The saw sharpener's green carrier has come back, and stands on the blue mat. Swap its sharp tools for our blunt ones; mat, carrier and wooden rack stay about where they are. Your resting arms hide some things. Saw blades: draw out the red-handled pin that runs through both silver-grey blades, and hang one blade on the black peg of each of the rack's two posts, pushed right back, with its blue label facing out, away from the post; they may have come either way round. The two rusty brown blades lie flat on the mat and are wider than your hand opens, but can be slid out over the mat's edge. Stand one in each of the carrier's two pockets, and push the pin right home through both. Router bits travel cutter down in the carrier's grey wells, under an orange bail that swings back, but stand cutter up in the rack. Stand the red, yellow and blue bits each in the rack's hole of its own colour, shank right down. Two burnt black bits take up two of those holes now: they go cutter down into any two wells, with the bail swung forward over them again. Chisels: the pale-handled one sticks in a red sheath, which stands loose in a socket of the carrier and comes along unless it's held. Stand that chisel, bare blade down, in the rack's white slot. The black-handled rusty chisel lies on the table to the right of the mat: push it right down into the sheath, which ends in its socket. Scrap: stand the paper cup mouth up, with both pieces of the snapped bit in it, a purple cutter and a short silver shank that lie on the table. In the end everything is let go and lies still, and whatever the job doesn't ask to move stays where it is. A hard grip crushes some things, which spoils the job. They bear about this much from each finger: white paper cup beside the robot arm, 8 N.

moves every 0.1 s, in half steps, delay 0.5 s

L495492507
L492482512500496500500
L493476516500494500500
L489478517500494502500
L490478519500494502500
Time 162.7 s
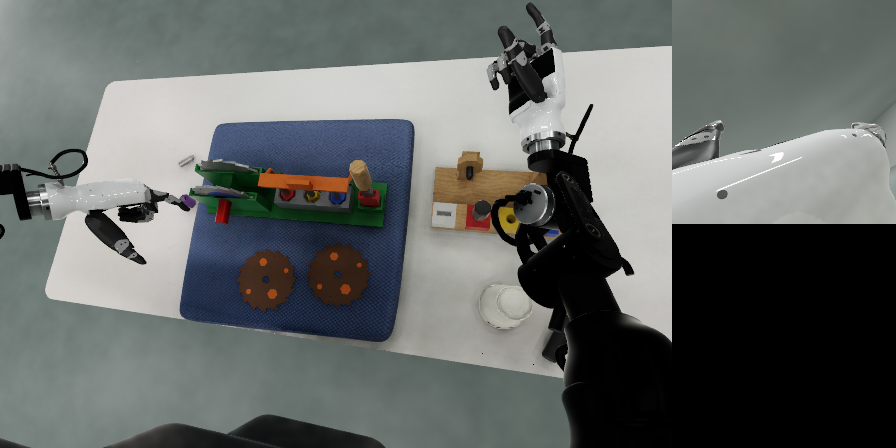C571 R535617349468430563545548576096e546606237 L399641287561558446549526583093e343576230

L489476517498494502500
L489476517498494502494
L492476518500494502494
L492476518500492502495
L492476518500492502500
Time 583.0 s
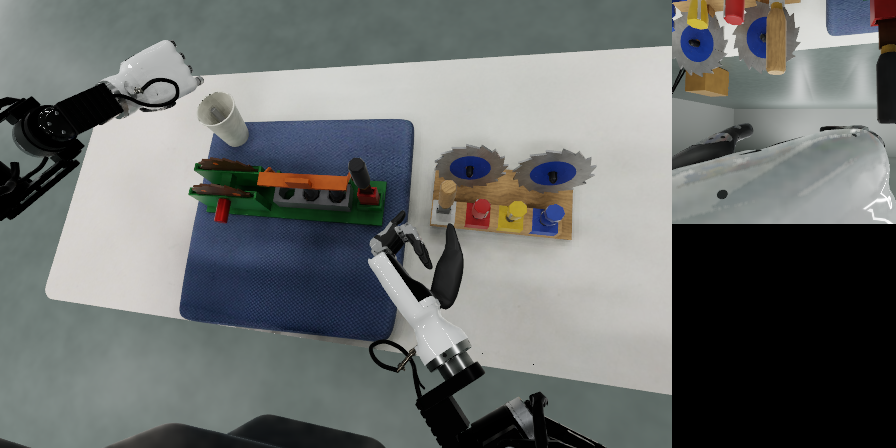C571 R504625284530543585405501533055e572606198 L401637349479594526579500561036e366567258

L481494496500500500510
L481494498500500500506
L481494498
L483494497
L483494497
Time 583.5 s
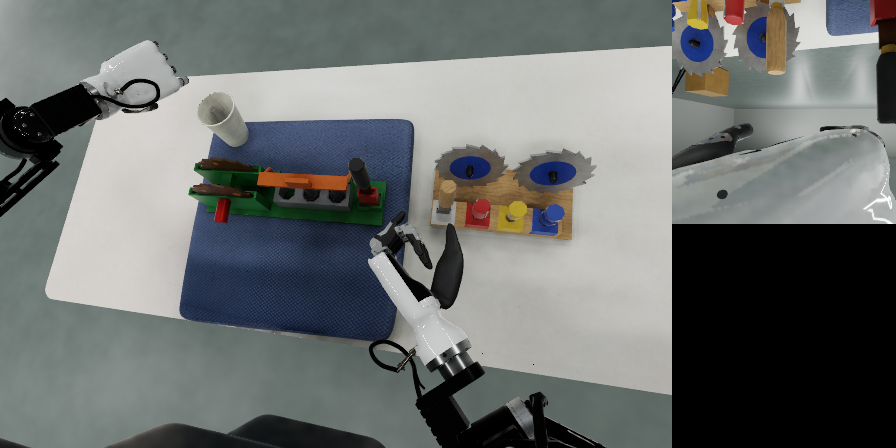C571 R504625284530543585405501533055e572606198 L396635348479594527579500562049e363566256

L487496497
L487496497
L489496496
L489496498
L489496498e502490498
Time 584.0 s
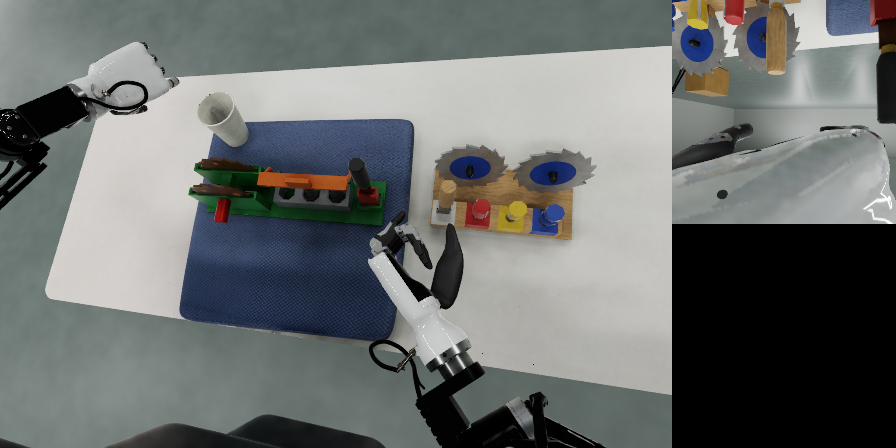C571 R504625284530543585405501533055e572606198 L392634347479594527579500562054e361565254

L489496498e502488498
L493488504
L495494503
L492498500
L491498498
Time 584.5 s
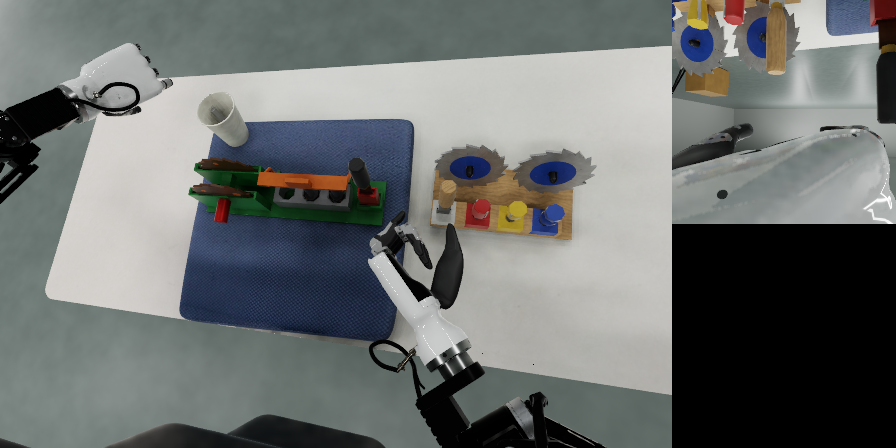C571 R504625284530543585405501533055e572606198 L389634346479594526579501562054e360565253

L489498498
L491496498
L489496498
L489496498
L491496498
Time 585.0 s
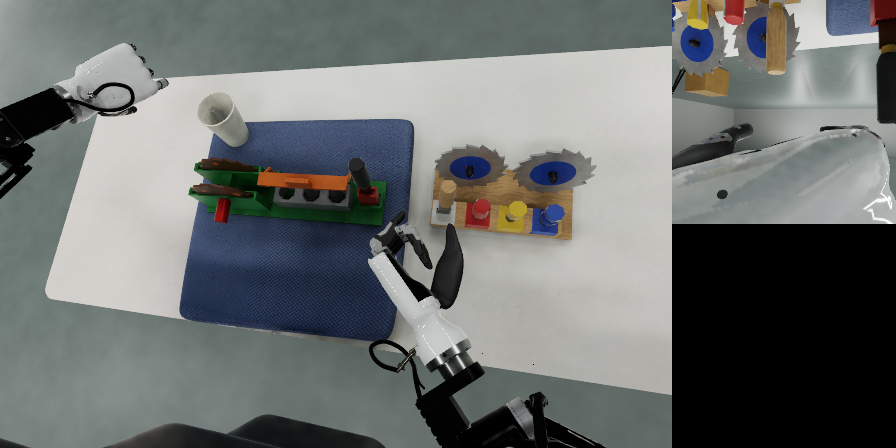C571 R504625284530543585405501533055e572606198 L387633347479594527579500562054e360564252

L494496499
L496498499
hold
hold
hold
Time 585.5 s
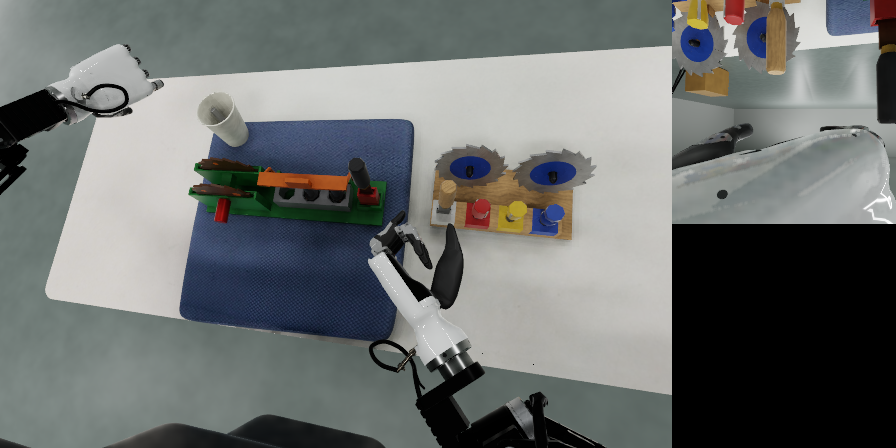C571 R504625284530543585405501533055e572606198 L386632346479594527579500562054e359563252

hold
hold
hold
hold
hold
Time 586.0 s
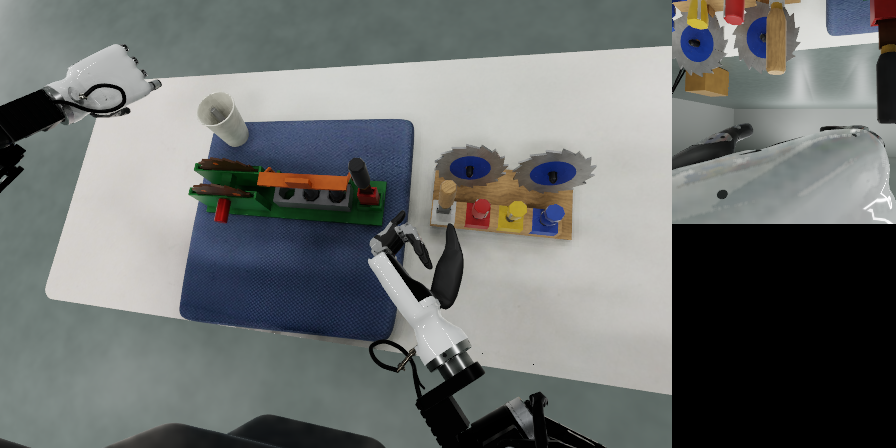C571 R504625284530543585405501533055e572606198 L385632346479594527579500562054e359563251

hold
hold
hold
hold
hold
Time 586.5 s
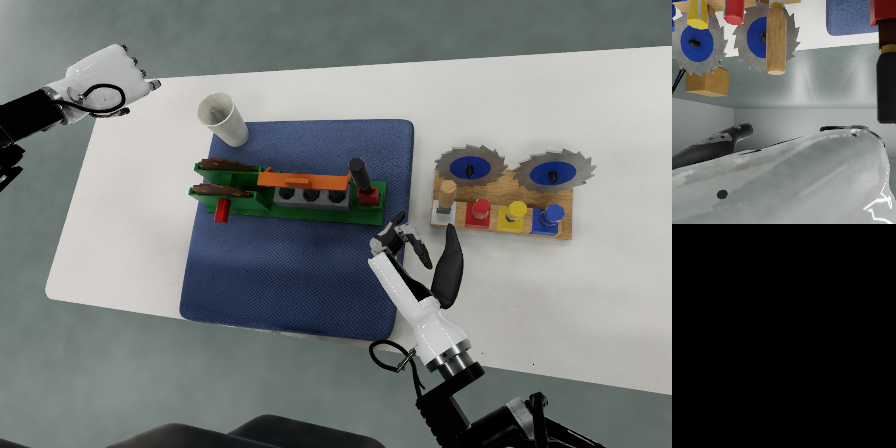C571 R504625284530543585405501533055e572606198 L385632346479594527579500562054e359563251

hold
hold
hold
hold
hold
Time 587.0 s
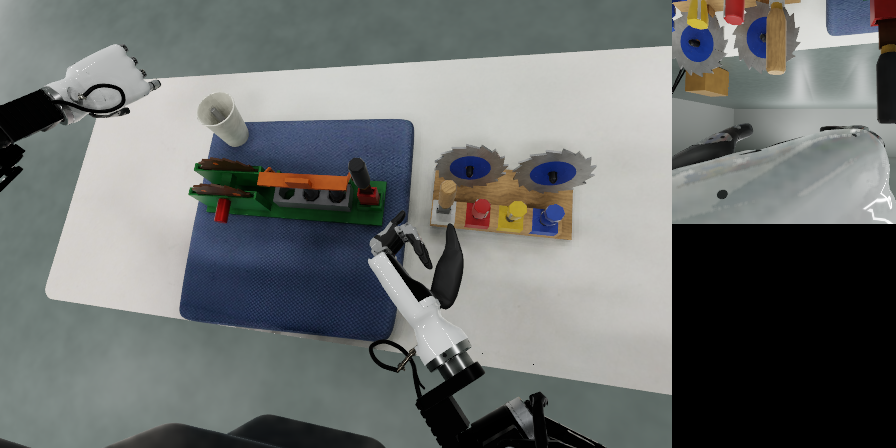C571 R504625284530543585405501533055e572606198 L385632346479594527579500562055e359563251

done
